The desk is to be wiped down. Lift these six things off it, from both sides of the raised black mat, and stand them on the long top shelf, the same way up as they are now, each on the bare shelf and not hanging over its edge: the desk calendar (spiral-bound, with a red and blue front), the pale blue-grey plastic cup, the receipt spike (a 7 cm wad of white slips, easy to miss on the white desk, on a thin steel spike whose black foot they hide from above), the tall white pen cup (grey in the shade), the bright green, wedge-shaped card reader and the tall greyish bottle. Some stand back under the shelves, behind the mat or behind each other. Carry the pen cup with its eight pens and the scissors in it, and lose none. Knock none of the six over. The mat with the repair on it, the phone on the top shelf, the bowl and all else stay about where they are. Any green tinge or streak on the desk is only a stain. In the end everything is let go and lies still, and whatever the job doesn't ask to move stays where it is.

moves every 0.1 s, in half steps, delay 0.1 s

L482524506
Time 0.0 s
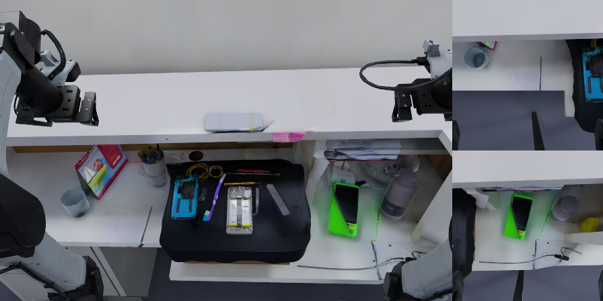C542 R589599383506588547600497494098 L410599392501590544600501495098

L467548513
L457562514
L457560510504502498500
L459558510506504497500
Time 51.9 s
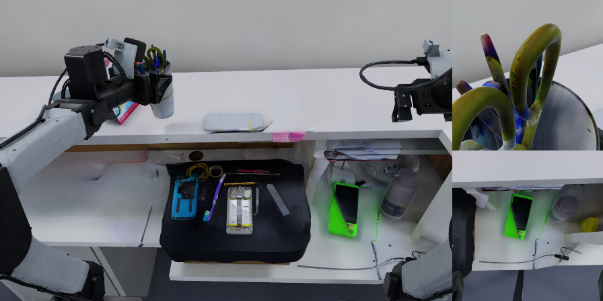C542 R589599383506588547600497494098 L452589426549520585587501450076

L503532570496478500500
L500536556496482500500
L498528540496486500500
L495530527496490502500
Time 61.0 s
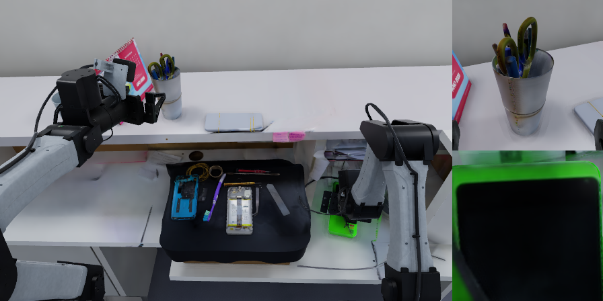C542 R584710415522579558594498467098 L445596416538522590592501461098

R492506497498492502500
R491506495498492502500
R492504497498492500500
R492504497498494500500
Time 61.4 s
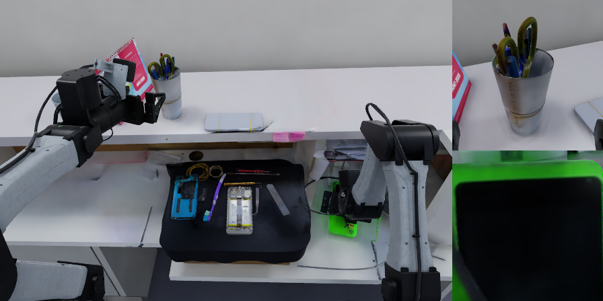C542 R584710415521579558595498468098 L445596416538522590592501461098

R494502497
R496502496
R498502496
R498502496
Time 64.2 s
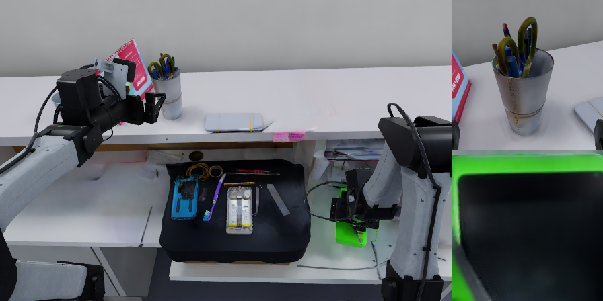C542 R583698398519585550596495471081 L445596416538522590592501461098

R489360489520500500490
R489362491520502500490
R490358499522502500490
R492358501522502500490
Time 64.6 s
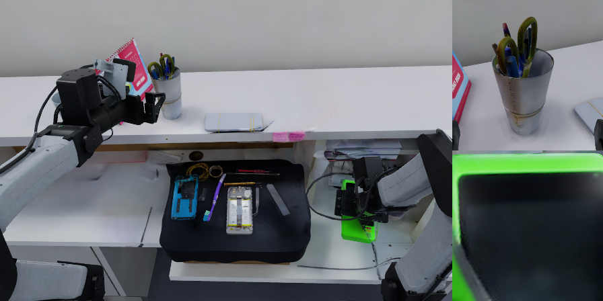C542 R581683391518585550596495473081 L445596416538522590592501461098

R493350507522502500490
R492334521526502499490
R494356543532502501490
R494346543532502501490
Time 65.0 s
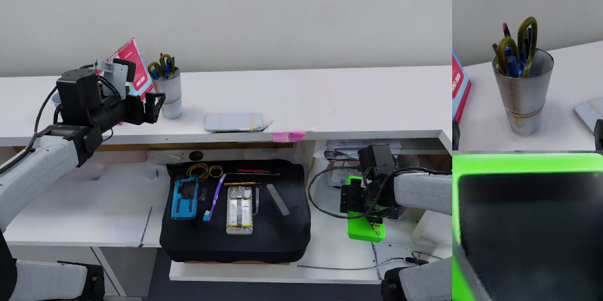C542 R578667384516586548597495476081 L445596416538522590592501461098

R494340525524502500490
R493318527526500499490
R494342541534502501490
R494340541532502501490
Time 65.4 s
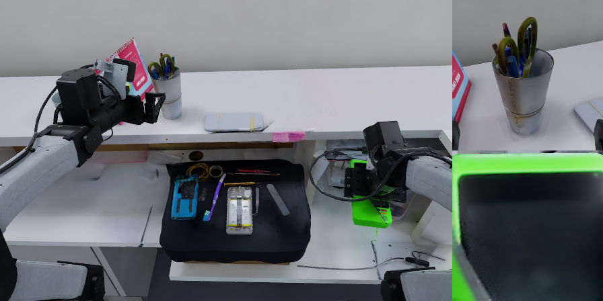C542 R577651384515586549597495478081 L445596416538522590592501461098

R496346537522504500490
R495330551524504500490
R497360555528504501490
R501406534522504500490
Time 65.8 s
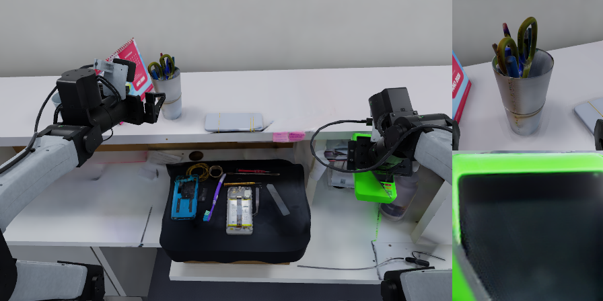C542 R576633388514584553598497479081 L445596416538522590592501461098

R503444514516506498490
R503450512514506499490
R503444514518506500490
R505444514518506500490
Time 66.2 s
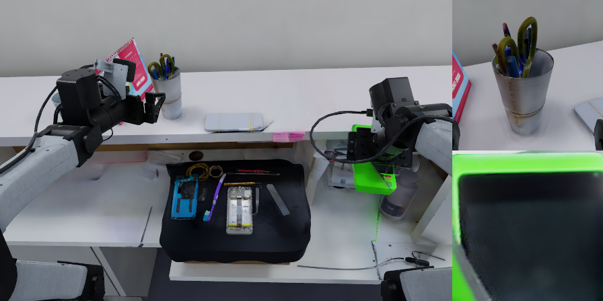C542 R575631390514583553598497479081 L445596416538522590592501461098

R505450514516504498490
R505462508512504499490
R502476502508502499490
R500486500
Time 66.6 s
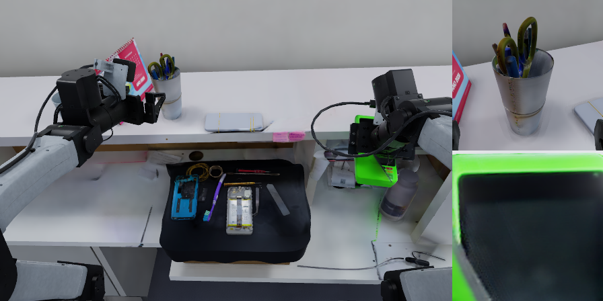C542 R576626392516580557597497477081 L445596416538522590592501461098

R500492498
R500496500
hold
hold
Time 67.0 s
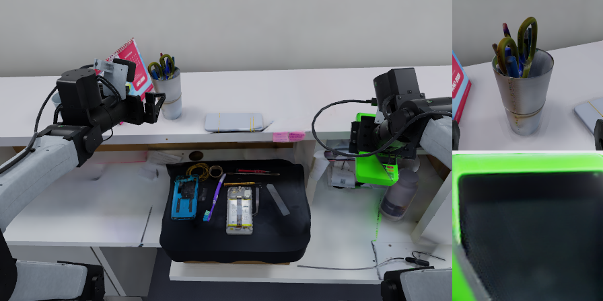C542 R576624391516579558597498476081 L445596416538522590592501461098

hold
R497474528
R496450557
R494452583500502500490
R497478587
R498498581492502499490
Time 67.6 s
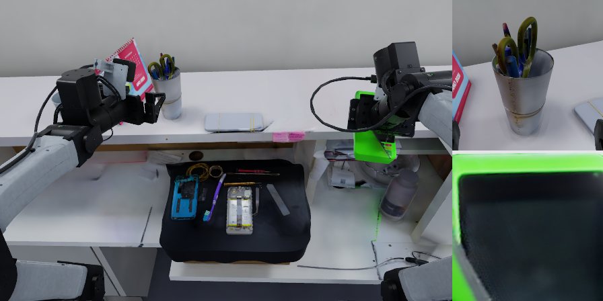C542 R575614401516577562597499476081 L445596416538522590592501461098

R500508582492504499490
R503508586494504501490
R503512586494504501490
R505518586494504501490
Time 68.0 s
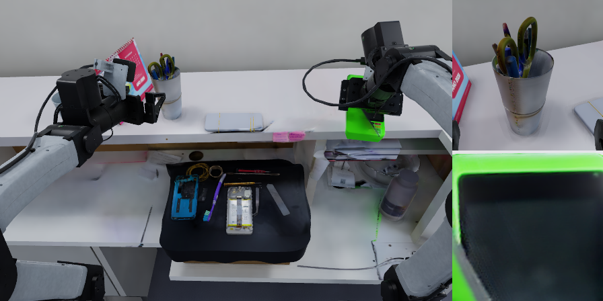C542 R574612415516578561597499476081 L445596416538522590592501461098

R507524586494506501490
R509528586494506501490
R509530588492506499490
R511532587492508499490
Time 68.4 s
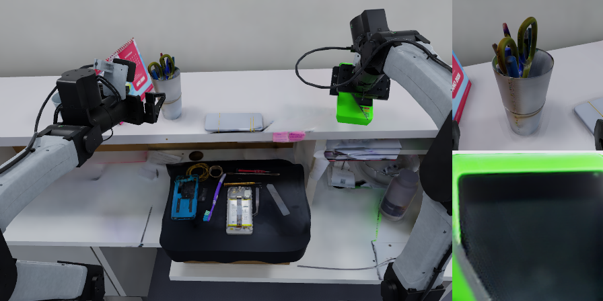C542 R572612430516578561597499475081 L445596416538522590592501461098

R513532587494508499490
R514540577496508500490
R516546563494508501490
R515548551494506501490
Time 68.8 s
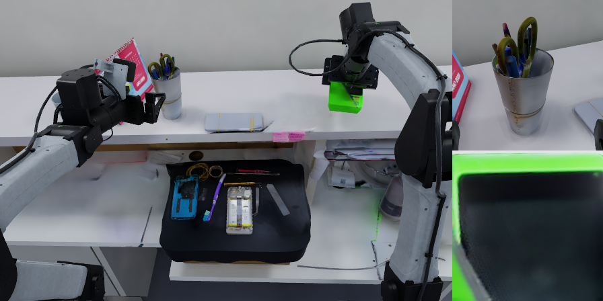C542 R572614443517578560596499473081 L445596416538522590592501461098

R516542539494506499490
R515546525494506499490
R516546517496504498490
R515548513496504498490
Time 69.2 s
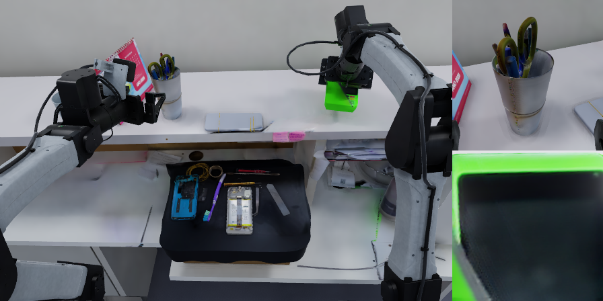C542 R572617449518578560596499472081 L445596416538522590592501461098

R515556507492504499490
R516570498486504499490
R516572500486504499490
R516572500488504499490
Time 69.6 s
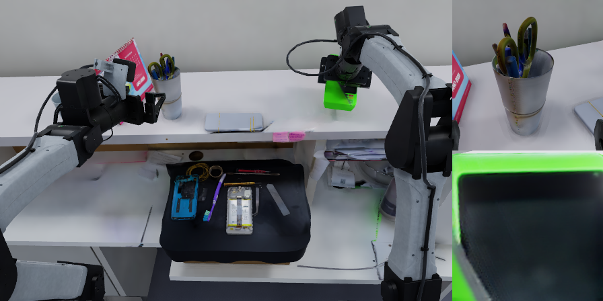C542 R572617451518576562596500472081 L445596416538522590592501461098

R516572500488504499490
R516570496486504499490
R516560496486504499490
R516554496488504499490
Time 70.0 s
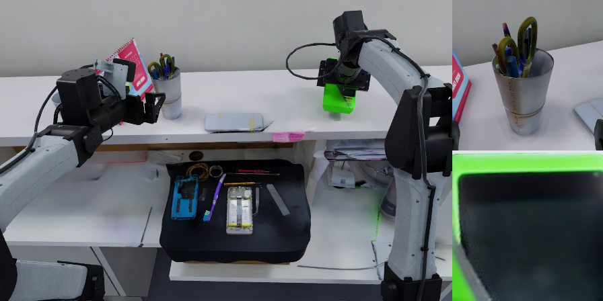C542 R572620451518577562596500472081 L445596416538522590592501461098

R516554498488504499490
R516554496488504499490
R516554496488504499490
R514550499490502499490
R508536499492502499490
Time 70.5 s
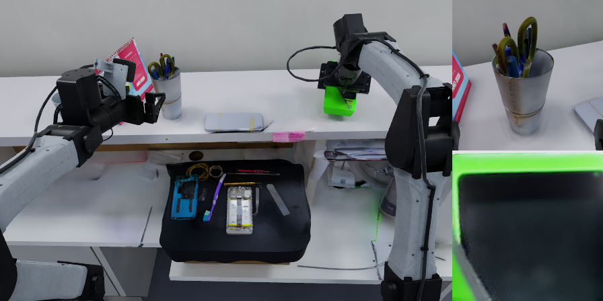C542 R573623451519578559596499471081 L445596416538522590592501461098

R502516500
hold
hold
R500500498500500500518
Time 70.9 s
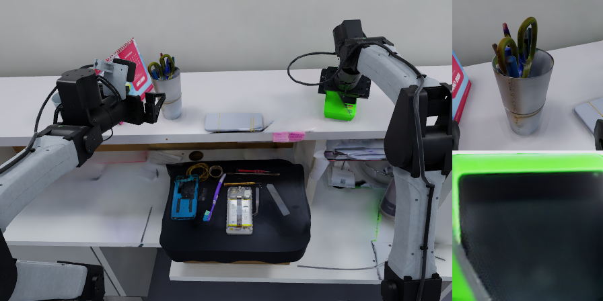C542 R574626451519580557596498470081 L445596416538522590592501461098

R500500498500500500518
R500502498500500500512
R498504496
R496504496
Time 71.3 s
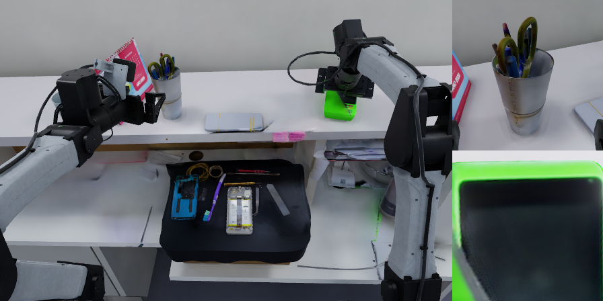C542 R574626451520579558595498470097 L445596416538522590592501461098

R496504496
R492482479
R486462461
R484432439
R481404428
R484414419510502499500
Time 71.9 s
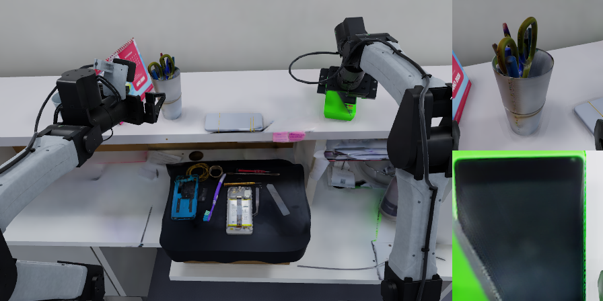C542 R574623445520581555595497469097 L445596416538522590592501461098

R491440414514504497500
R505478413512510497500
R513500414510512495500
R511506435508510495500
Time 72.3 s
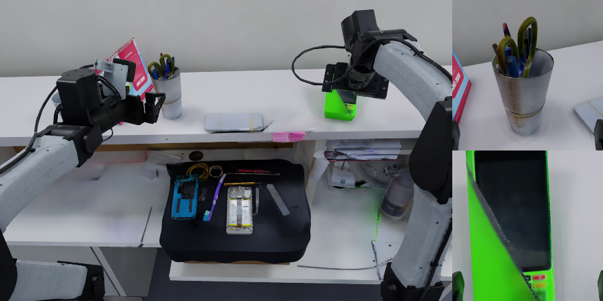C542 R574614432523577560594498467098 L445596416538522590592501461098

R513512434508510495500
R515516430510512495500
R517518428508512495500
R519518430509512493500
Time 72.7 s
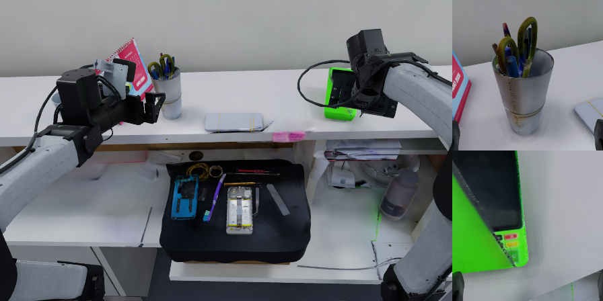C542 R576617420528574561592498461098 L445596416538522590592501461098

R521524430511512493500
R523532429509512493500
R524540435509514493500
R526550443509516491500
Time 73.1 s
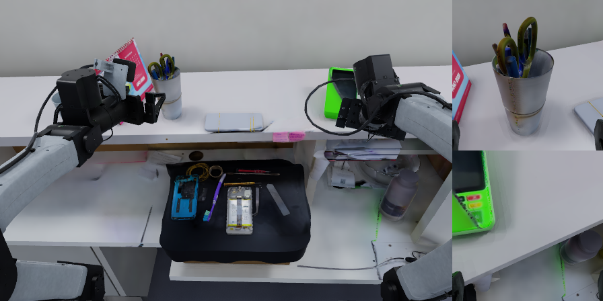C542 R580622408534569564589498455098 L445596416538522590592501461098

R527558445507516491500
R530566455507518491500
R531570465507518491500
R531576471507520489500
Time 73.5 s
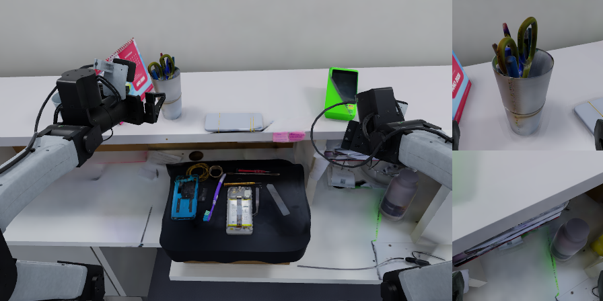C542 R585632401542564565585498448098 L445596416538522590592501461098

R524554477501514492500
R524554483501516492500
R527560493507518493500
R529576491503520492500
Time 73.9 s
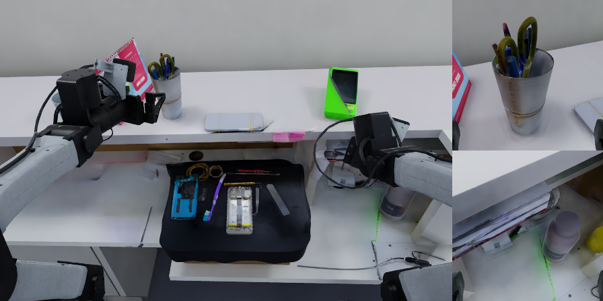C542 R589641398548558565581499441098 L445596416538522590592501461098

R533590489497522490500
R537588492499522490500
R535574488497520492500
R541578484495522492500
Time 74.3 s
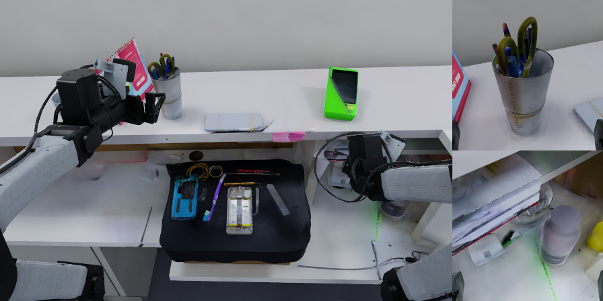C542 R592653399556554563575500434098 L445596416538522590592501461098

R541576490501522492500
R535566486497518492500
R536572482493518493500
R539564490499518492500
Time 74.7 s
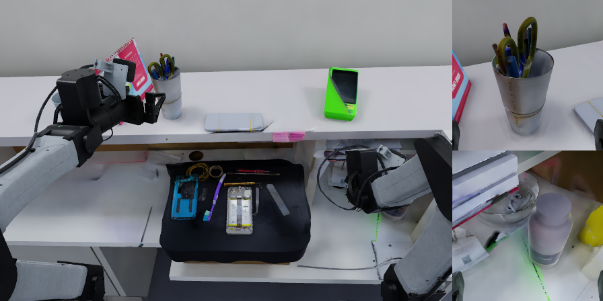C542 R597663399563550559568501427098 L445596416538522590592501461098

R537566488495518494500
R535558488491514495500
R534540499496510496500
R530534503496506496500
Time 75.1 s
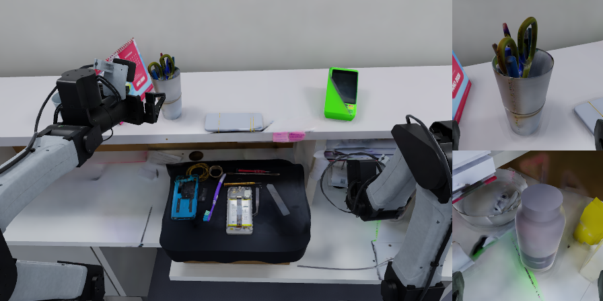C542 R603671399568548555562501422098 L445596416538522590592501461098

R525530506494504497500
R519526508492500497500
R515522513494498497500
R512518519496498496500
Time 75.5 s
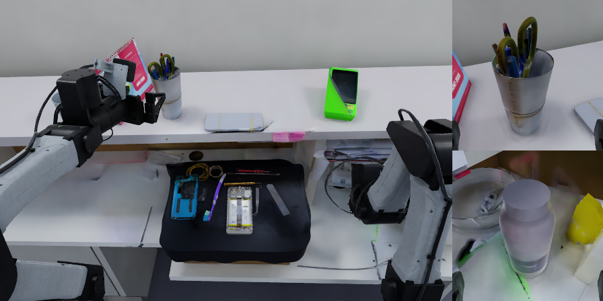C542 R607674399571547552559501419098 L445596416538522590592501461098

R510520519494498499500
R510518521
R510512521
R504510520
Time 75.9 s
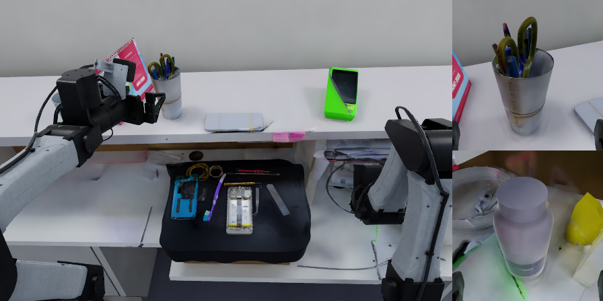C542 R609676400572547551558500419098 L445596416538522590592501461098

R502508518
R500506516
R500506516
R500506516
R500506516
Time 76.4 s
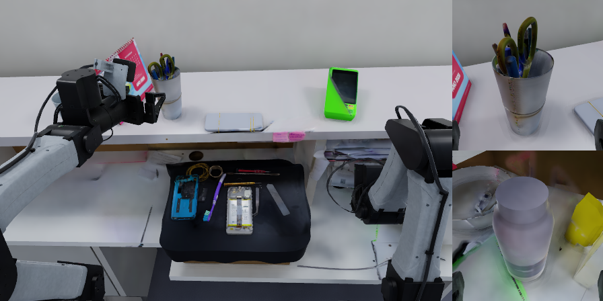C542 R609677400572547551558500419098 L445596416538522590592501461098

R499504510
R501504506
hold
hold
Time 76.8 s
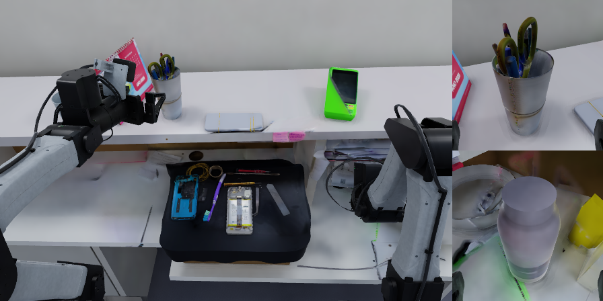C542 R609678402571548552560499420098 L445596416538522590592501461098

hold
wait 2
R518512516
R537524530
R548534537
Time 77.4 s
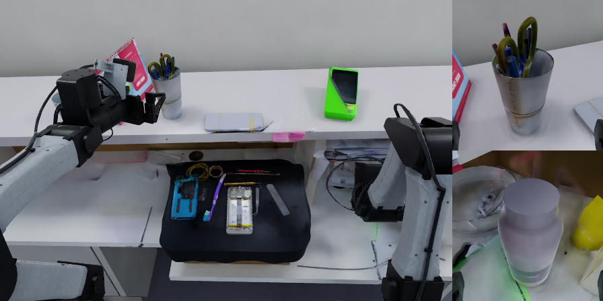C542 R611678404571547552559500419098 L445596416538522590592501461098

R542534534
R531528531498494498500
R516518520498494500500
R512518515496496500500
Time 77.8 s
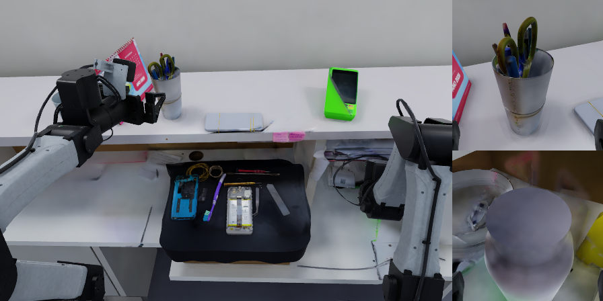C542 R619683409572547551558500419098 L445596416538522590592501461098

R512514517
R516516515
R513516511
R511512509
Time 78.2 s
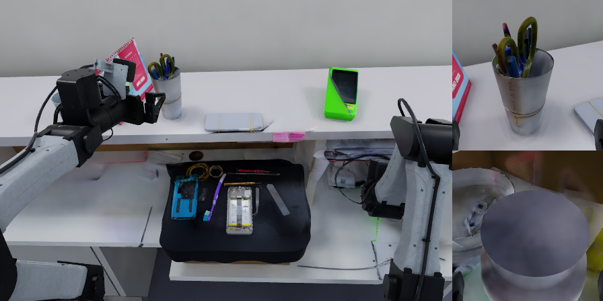C542 R622685412572547551559499419098 L445596416538522590592501461098

R509510511
R511508511
R511510509
R507508505
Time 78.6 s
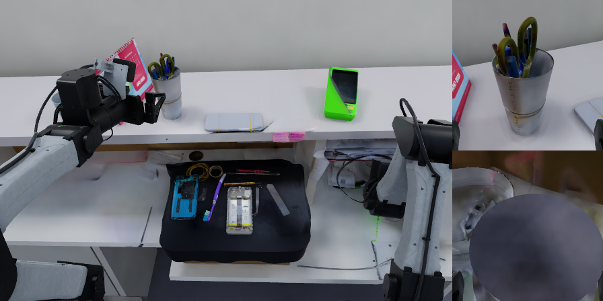C542 R624687414572547551559499419098 L445596416538522590592501461098

R500506504
R498504502
R498504500
R498504498
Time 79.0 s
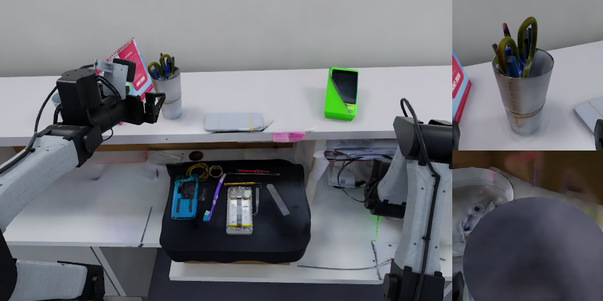C542 R625687414571547552559499419098 L445596416538522590592501461098

R498504500
hold
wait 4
R500500500500500500493
R500500500500500500493
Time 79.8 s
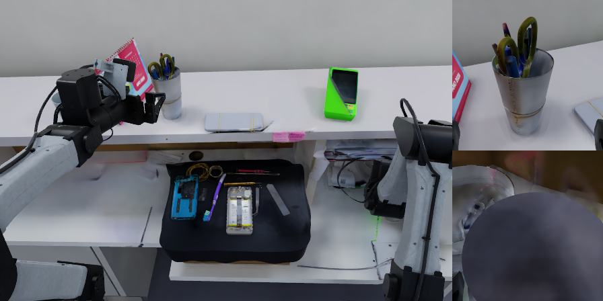C542 R624688414571548552559499419096 L445596416538522590592501461098

R500500500500500500486
R500500500500500500486
R500500500500500500486
R500500500500500500486
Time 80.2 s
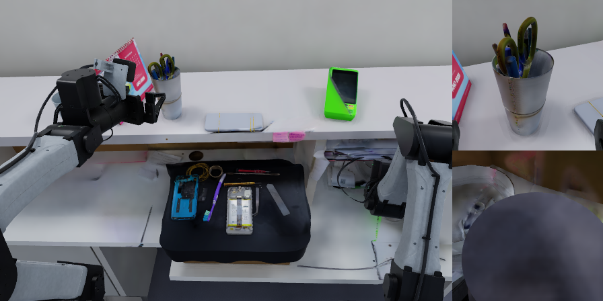C542 R624688414571548552559499419079 L445596416538522590592501461098

R498500500500498500486
R496500500500498500486
R496500500500498500493
R498500500500498500493
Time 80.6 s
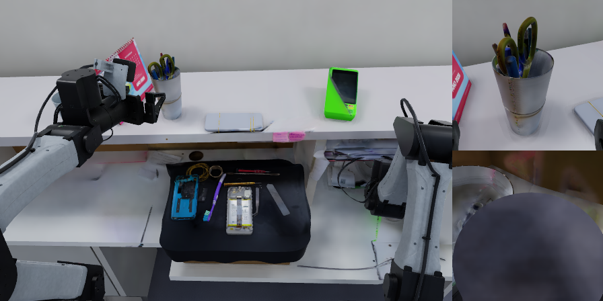C542 R625688414571547551559499419073 L445596416538522590592501461098

R493484495500498500493
R489466491
R475442472
R466420457502498500490
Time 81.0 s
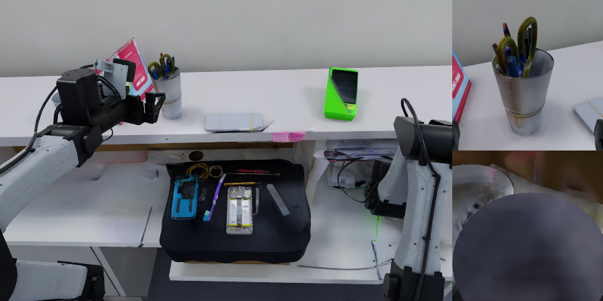C542 R624688413570549551560497420073 L445596416538522590592501461098

R457392452508498497490
R457370456514498497490
R466360457518500496490
R476360460520500496490
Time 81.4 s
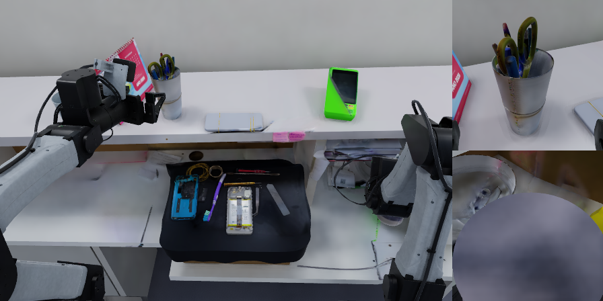C542 R616677404566553552565494424073 L445596416538522590592501461098

R486360463518500496490
R491360469516498496490
R492356477516496496490
R494352482516492494490
